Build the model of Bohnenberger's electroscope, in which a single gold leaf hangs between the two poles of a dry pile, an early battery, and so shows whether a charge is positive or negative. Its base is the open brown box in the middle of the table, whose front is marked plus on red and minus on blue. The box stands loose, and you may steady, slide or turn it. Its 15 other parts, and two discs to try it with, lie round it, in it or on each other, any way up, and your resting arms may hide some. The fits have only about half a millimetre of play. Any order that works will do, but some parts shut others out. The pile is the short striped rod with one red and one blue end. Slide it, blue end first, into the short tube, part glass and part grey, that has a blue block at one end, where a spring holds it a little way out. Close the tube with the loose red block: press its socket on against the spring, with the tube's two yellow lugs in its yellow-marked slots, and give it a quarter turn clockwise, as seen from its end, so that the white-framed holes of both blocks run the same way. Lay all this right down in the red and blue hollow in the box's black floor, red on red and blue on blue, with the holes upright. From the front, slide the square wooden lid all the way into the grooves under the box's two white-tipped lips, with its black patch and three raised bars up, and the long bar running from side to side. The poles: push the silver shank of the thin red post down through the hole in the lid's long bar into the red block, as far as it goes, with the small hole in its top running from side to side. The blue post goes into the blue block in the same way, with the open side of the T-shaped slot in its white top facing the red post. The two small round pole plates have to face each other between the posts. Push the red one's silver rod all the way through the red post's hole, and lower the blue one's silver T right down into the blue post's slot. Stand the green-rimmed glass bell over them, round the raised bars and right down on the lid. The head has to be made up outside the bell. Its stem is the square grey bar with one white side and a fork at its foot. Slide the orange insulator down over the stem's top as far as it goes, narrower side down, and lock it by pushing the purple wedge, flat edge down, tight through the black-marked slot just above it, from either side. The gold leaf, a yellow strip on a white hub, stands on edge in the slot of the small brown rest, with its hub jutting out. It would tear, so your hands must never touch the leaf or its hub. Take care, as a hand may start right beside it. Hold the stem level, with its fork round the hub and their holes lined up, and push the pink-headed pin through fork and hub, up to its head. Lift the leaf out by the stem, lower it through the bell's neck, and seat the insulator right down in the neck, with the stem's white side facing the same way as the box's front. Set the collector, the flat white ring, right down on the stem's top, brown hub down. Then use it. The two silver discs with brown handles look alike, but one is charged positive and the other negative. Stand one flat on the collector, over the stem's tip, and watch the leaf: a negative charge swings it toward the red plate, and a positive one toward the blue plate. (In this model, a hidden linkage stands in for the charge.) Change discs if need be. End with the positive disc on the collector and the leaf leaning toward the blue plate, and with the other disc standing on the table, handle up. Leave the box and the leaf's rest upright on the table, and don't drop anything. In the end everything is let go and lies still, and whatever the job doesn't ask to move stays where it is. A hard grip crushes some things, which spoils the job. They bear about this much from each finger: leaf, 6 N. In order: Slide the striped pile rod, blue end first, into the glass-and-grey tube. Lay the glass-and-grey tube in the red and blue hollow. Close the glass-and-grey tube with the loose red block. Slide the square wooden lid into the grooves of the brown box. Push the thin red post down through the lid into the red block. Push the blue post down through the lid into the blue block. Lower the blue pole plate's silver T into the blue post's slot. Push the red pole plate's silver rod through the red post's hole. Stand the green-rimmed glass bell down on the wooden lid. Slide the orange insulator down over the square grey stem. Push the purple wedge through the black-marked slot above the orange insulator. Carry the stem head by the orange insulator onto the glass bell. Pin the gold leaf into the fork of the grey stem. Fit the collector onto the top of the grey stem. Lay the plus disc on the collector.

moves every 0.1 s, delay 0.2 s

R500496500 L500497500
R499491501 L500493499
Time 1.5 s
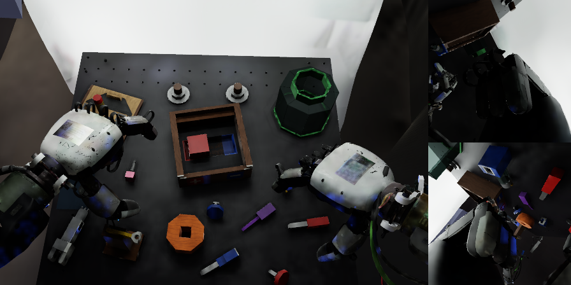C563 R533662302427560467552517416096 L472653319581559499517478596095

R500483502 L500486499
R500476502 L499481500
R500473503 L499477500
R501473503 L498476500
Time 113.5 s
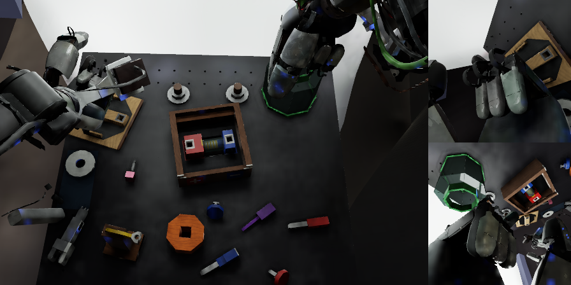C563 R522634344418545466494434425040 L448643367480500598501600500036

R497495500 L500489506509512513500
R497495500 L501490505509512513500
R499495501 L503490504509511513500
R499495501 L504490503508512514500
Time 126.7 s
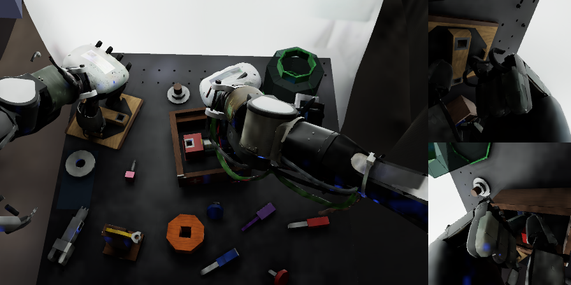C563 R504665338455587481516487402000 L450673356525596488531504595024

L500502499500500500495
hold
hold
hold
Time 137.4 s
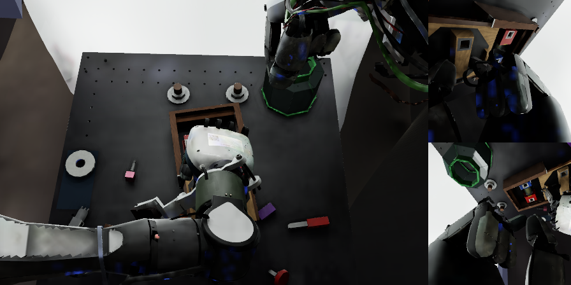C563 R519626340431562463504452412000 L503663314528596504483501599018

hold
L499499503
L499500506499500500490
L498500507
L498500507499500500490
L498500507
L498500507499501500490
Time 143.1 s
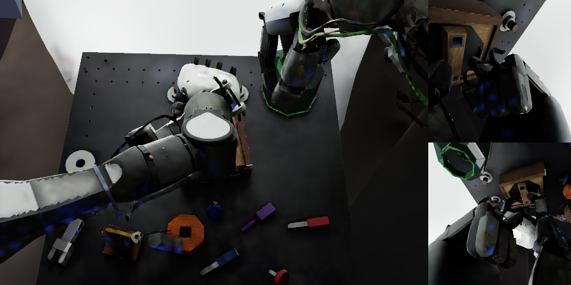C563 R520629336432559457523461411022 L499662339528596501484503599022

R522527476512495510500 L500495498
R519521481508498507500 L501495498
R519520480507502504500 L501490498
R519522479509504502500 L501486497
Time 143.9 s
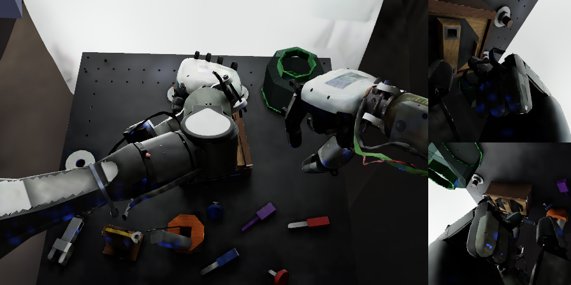C563 R532648320427561468535493407024 L499657339527596501485503599022

R519525473505508494500 L490483498494498496500
R518525474505510492500 L485483496491497494500
R514522476503510494500 L484484498491496494500
R511524478501508495500 L479481499490496492500
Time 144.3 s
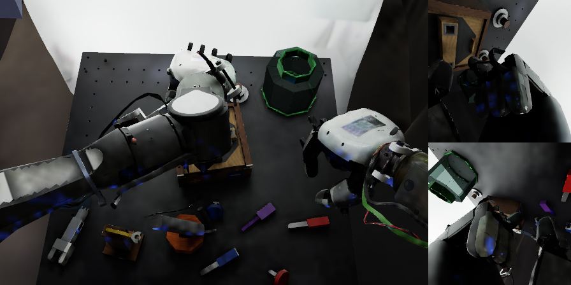C563 R538656312429568480526499403024 L496652338530595495483510598022

R512527481501508493500 L477479498487496489500
R508524488501505495500 L473477499487495486500
R500518491 L470476501488493485500
R498510496 L470478500489494484500
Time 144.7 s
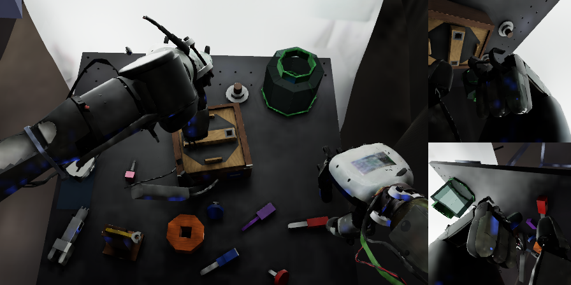C563 R544665305434574491514500401024 L490647335540590480483529594022

R500505499 L473480500491495485500
R500502501 L479485501495496489500
R501502501 L484488500497497490500
L488489498497498490500
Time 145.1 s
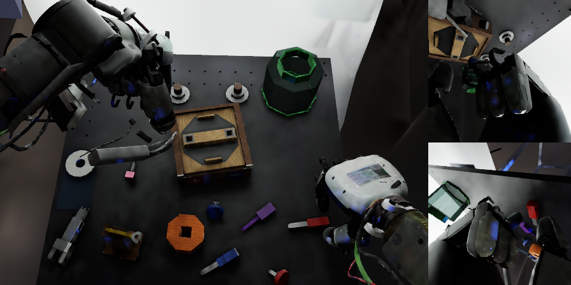C563 R543668303434574490514500401024 L480639335557576470484546587023

L490489498497498491500
L490490499497498493500
L491492500498499494500
L495494500499499496500
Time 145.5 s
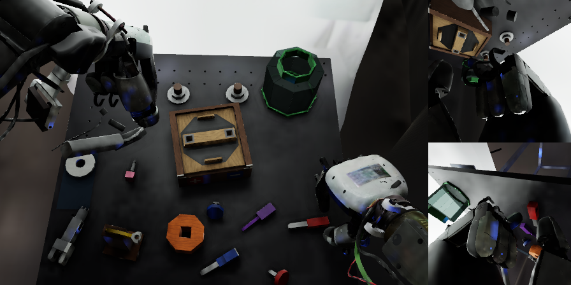C563 R543668303434574491514500401024 L477637334564569468488551585023

L496494499499499496500
L496493498499500495500
L495493498499500494500
L495494500499499495500
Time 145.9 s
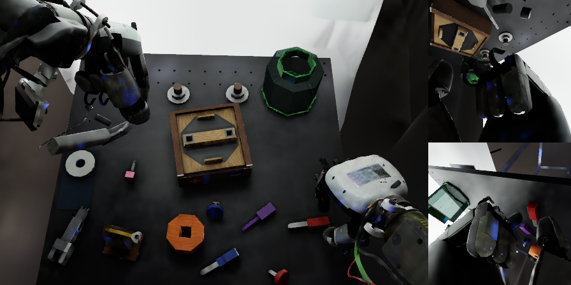C563 R543668303434574491514500401024 L474635334568566467489553584023

L498496500499499497500
L500497500
L502497499
L503497499
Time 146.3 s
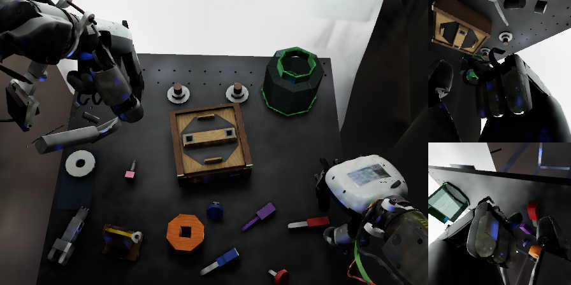C563 R543668303434574491514500401024 L472634334571562467490554583023

L503497499
L502498499
hold
hold
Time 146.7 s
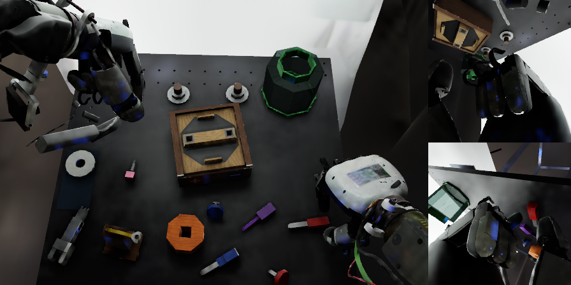C563 R543668303434574491514500401024 L473634334572562467491555583023

hold
R499503500
R498506501499499500500
R498508501
R499506501
R499505500
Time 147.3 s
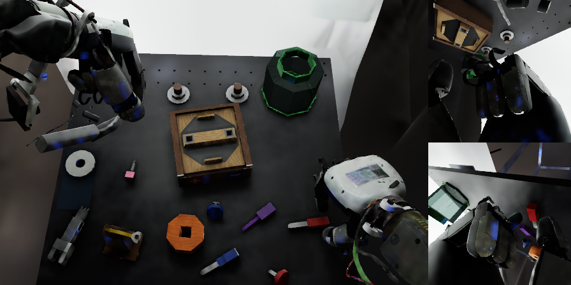C563 R543669304434574490514500401024 L473634334572561467491555583023

R499505500
R500506500
R500507500
R500504500
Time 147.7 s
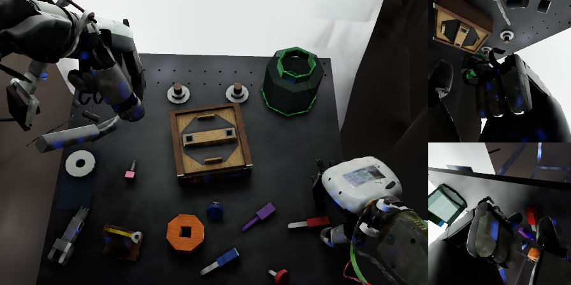C563 R543671304434574489515499401024 L473634334572561467491555583023

hold
hold
hold
R500501500500499500496
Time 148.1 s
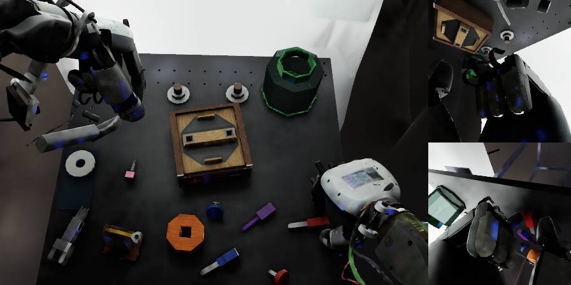C563 R543673304434574489515499401024 L473634334572561467491555583023

R500502500
R501503500500500499493
R500503499500500500494
R499503499500500500494
R500503500
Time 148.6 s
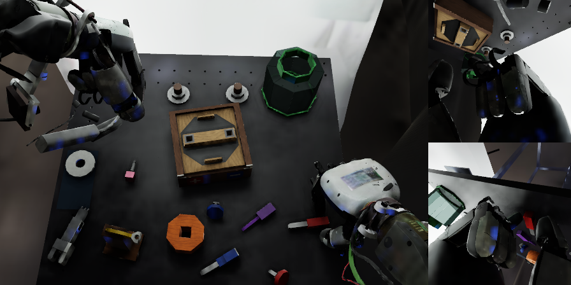C563 R543673304434575489515499401022 L473634334572561467491555583023

R499503500
R499504500
R500504500
R500500500
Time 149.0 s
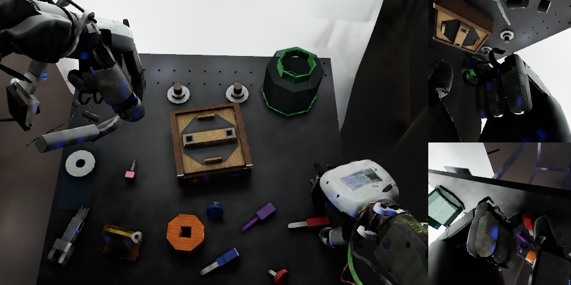C563 R543674304434575489515499401018 L473634334572561467491555583023

hold
R500499500
hold
hold
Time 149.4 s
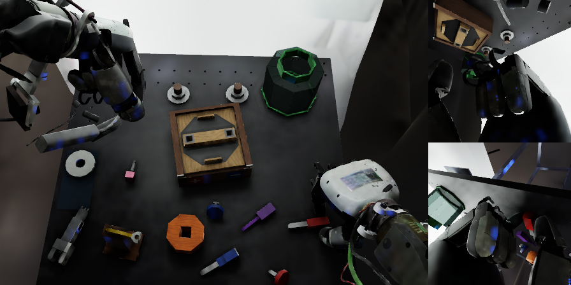C563 R543674304434575489515500401018 L473634334572561467491555583023

R500500500500500500494
R500500500500500500494
R500500500500500500495
hold
hold
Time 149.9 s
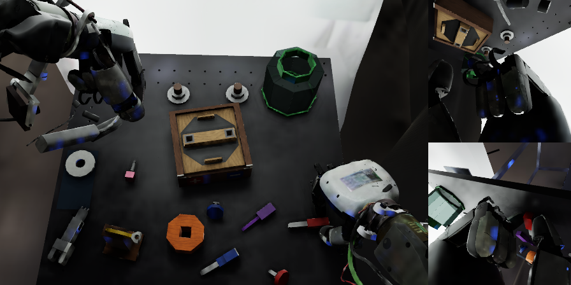C563 R543674304434575489516499401013 L473634334572561467491555583023

hold
hold
R498502500500501500491
R497503500500501500491
R496503499500500501494
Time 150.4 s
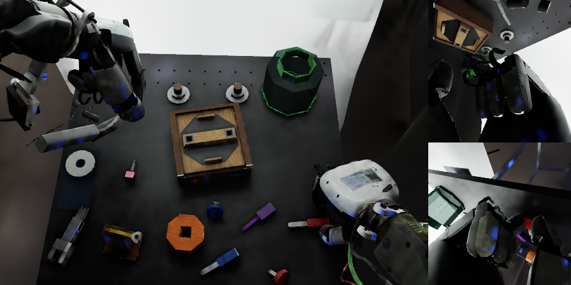C563 R543674304434575489515499401011 L473634334572561467491555583023

R496502498500499501494
R498503497500499500494
R499502497
R499503497
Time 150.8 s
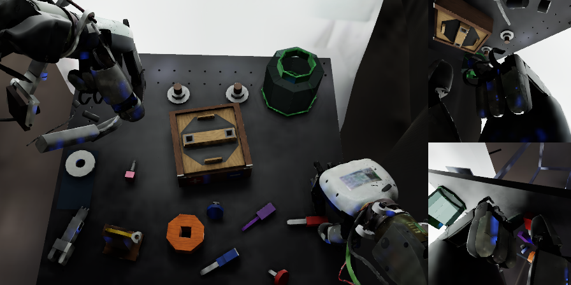C563 R542674304434575491514501401011 L473634334572561467491555583023

R499503497
R499502497
R500500500500500500494
R500500500
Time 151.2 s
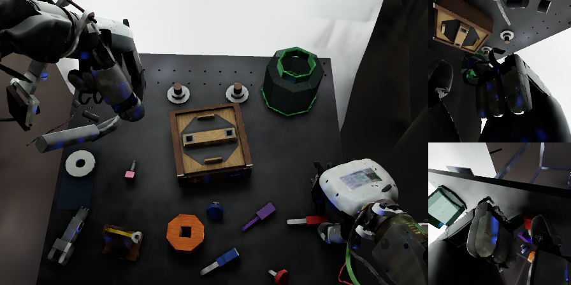C563 R542674305434574491514501401011 L473634334572561467491555583023

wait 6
R500496500
R500492500
R498485501501498500494
R497478503503497500494
R492474509508493499494
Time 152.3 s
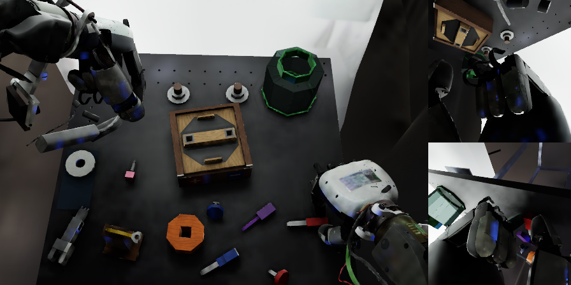C563 R542674303435575490515500401011 L473634334572561467491555583023

R488474512511489497494
R484477512513487496494
R482479512513486496494
R482481512513486495494
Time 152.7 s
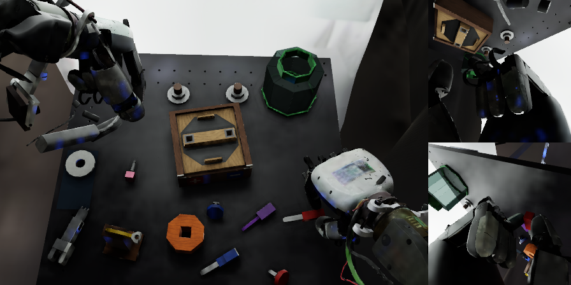C563 R539666305439579489527507404011 L473634334572561467491555583023

R481482512514486495494
R479483511514486496494
R479484511513486495494
R480484511514486494494
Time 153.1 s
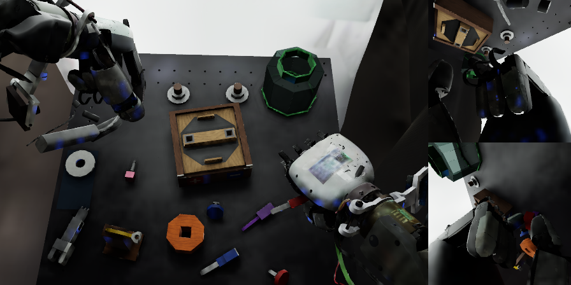C563 R533661310449585491547519414011 L473634334572561467491555583023

R480484511514486495494
R481485512514487495494
R482485513514488494494
R481486513515488494494
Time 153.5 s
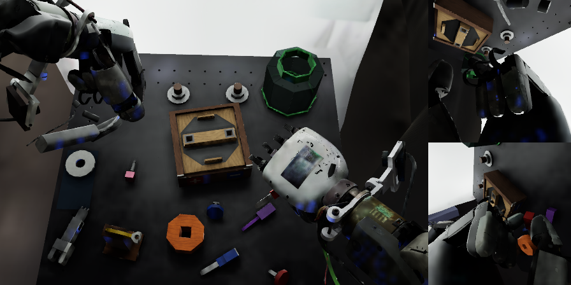C563 R525656313458591497565527429011 L473634334572561467491555583023

R480486512515488494494
R480487511515488493494
R480487511515488493494
R480487512515488494494
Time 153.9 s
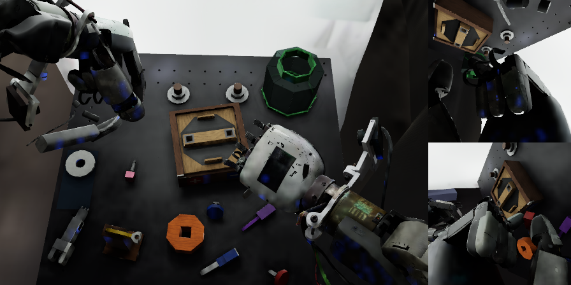C563 R518652317468595508579531447011 L473634334572561467491555583023

R481488512515489494494
R481489512515490493494
R481489511515490493494
R480489511516489493494
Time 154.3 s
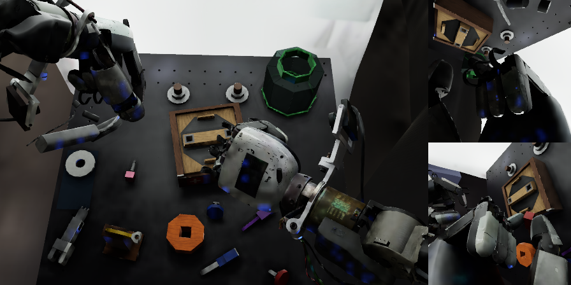C563 R512649320477595521590529467011 L473634334572561467491555583023

R480489512516489493494
R480491512516490493494
R480491512516491493494
R480492511516491492494
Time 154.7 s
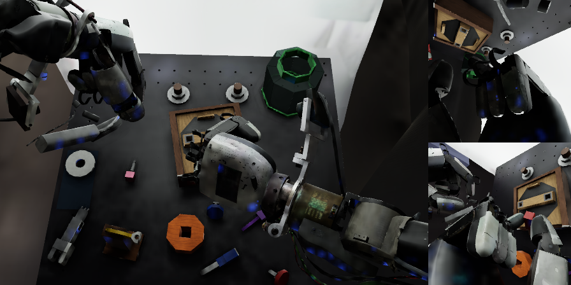C563 R505647324484591537597523487011 L473634334572561467491555583023

R480492511516491492494
R480492511516491493494
R481493512516491493494
R481494511516492492494
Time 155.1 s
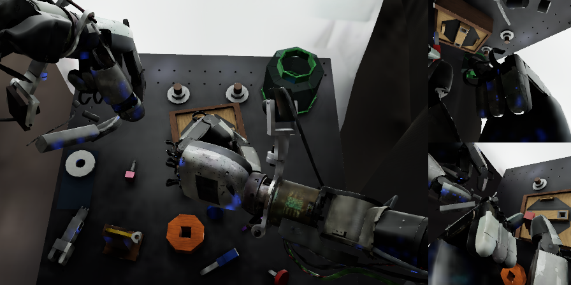C563 R498645328489584554599511503011 L473634334572561467491555583023

R484495511514493493494
R487496508510495496494
R491498507508497497494
R494501505506498498494
